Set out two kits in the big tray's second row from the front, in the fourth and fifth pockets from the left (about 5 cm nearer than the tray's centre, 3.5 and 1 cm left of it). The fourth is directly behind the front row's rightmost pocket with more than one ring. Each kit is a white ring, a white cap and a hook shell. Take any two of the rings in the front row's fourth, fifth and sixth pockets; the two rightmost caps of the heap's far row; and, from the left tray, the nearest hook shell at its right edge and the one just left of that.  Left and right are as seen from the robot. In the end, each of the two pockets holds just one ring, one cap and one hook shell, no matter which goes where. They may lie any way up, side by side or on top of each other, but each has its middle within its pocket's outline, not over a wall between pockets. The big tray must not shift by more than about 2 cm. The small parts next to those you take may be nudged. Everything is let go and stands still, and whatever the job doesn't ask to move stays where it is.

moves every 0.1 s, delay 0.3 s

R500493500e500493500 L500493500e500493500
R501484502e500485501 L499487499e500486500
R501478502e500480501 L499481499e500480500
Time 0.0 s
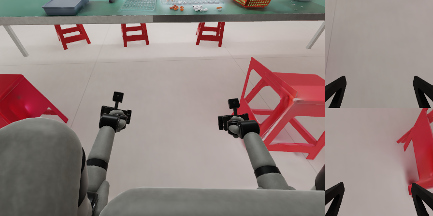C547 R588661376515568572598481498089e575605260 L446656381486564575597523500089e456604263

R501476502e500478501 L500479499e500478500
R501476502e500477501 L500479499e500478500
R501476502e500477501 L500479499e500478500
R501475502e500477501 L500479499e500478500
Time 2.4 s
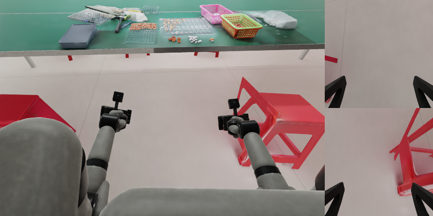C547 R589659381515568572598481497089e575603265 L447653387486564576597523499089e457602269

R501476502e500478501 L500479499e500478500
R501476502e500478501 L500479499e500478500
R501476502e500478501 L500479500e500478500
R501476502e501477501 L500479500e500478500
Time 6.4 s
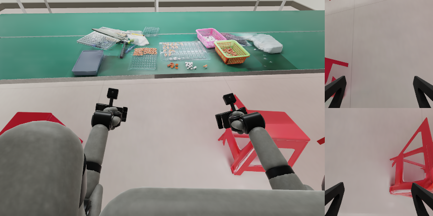C547 R577647376501573568595478522089e583599262 L441644384488564576598519499089e451602265

R460445477489466492500 L479461481499501496500
R460444477488466491500 L479459481499501496500e488495491
R461441478489467491500 L481458482500501495500
R463440481491468492500 L482461483500500495500
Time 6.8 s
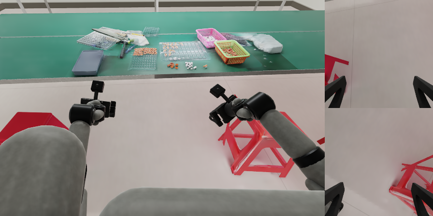C547 R557627366477585548569479569089e601579269 L431628376493566575599512499089e445602259

R464442483492469493500 L483463483499500496500
R467448486492472494500 L485465485499501496500
R470453487493475494500 L486466488500501497500
R472461488495479495500 L488471491501501498500
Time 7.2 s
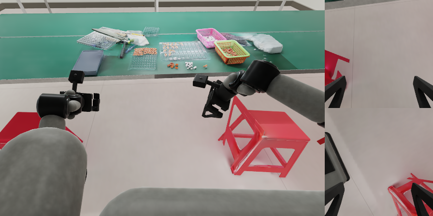C547 R539606356470593519528490595089e606553281 L423612369497567575600506499089e440599257

R475468489495482497500 L492475493501501498500
R484480493496488498500 L495483495
R490488495498492498500 L497487497e488490499
R495496496499496499500 L500493499e491492498
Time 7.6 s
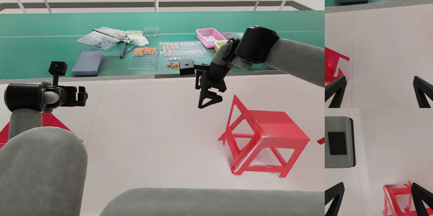C547 R529590351473596501498498600089e603538288 L417602364499567574600502499089e435597257

R498499498 L496496499
L498500500
hold
hold
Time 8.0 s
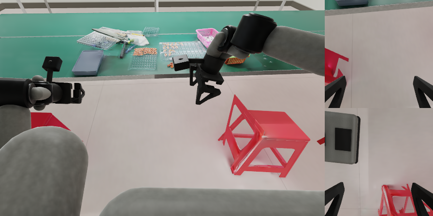C547 R527588350474597498492500600089e601535290 L417599364501566575600501498089e432595257

L498499500
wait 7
B505501501
B510502501
B514502500
B518503500
B519504500
B519504500
B519504500
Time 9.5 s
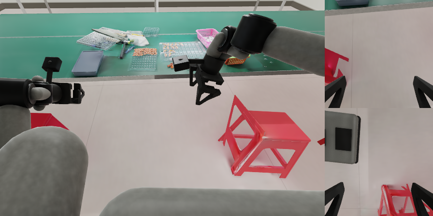C547 R527588351474597498492500600089e601535291 L417599365501567575600501498089e432595257

B519504500
B519504500
B520504500
B520504500
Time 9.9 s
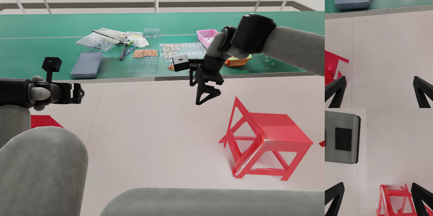C547 R527590349474597498492500600089e601537289 L417601363501567575600501498089e432597256

B520504500
B519504500
B519504500
B519504500
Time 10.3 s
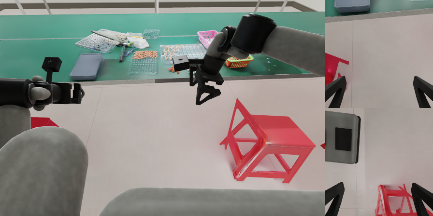C547 R527589349474597498492500600089e601535289 L417600363501567575600501498089e432595256

B519504500
B519504500
B519504500
B519504500
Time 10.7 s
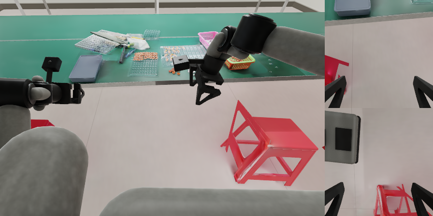C547 R527589349474597498490500600089e601535289 L416599362500566575600501499089e433595254

B519504500
B520504500
B520504500
B520504500
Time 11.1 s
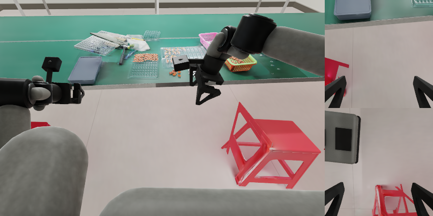C546 R528588351474597498491500600089e602535291 L417599364500566575600501498089e433595257

B519504500
B519504500
B519504500
B519504500
